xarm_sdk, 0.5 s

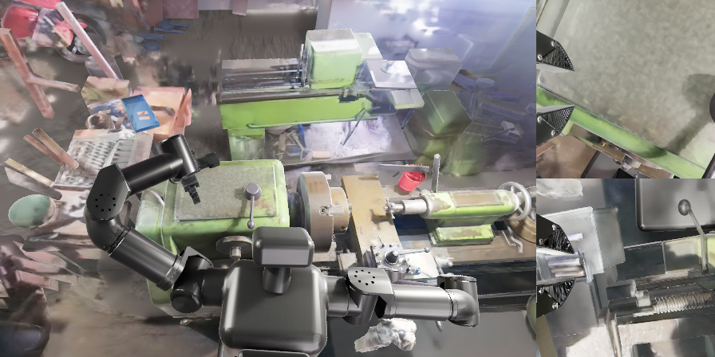R 179 -394 -260, 20 5 -98, 98 -1 20, 27. L 386 337 117, 0 0 -100, -84 -55 0, 39. Camera -200 23 1154, 56 2 -83, 7 -100 2
right.set_servo_cartesian([178.9, -394.2, -259.8, 168.5, -3.0, 90.3])
right.set_gripper_position(226)
left.set_servo_cartesian([385.5, 337.4, 116.7, 179.9, 0.2, -56.9])
left.set_gripper_position(320)

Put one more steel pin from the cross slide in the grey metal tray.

right.set_servo_cartesian([268.7, -365.2, -186.6, 165.1, -6.6, 73.9])
right.set_gripper_position(248)
left.set_servo_cartesian([385.5, 337.5, 116.7, 180.0, 0.2, -57.0])
left.set_gripper_position(332)
